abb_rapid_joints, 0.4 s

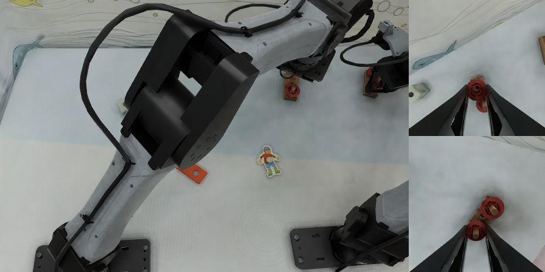R joints -29 109 72 -47 -10 -43, 330 -381 32, 17 10 -98, 25 -97 -5, 33. L joints -52 136 116 -45 -10 -19, 371 -194 59, 39 -22 -89, -50 -87 -1, 33. Camera -8 50 574, 40 -5 -92, -7 -100 3
T_ROB_R: MoveAbsJ [-29.4,108.9,71.6,-46.6,-9.9,-42.7], vmax, fine, tool0;
T_ROB_R: g_MoveTo 32.8;
T_ROB_L: MoveAbsJ [-51.6,136.2,116.3,-45.2,-9.8,-19.5], vmax, fine, tool0;
T_ROB_L: g_MoveTo 32.7;

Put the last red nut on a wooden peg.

T_ROB_R: MoveAbsJ [-29.4,108.9,71.5,-45.6,-9.9,-42.7], vmax, fine, tool0;
T_ROB_R: g_MoveTo 48.3;
T_ROB_L: g_MoveTo 21.7;
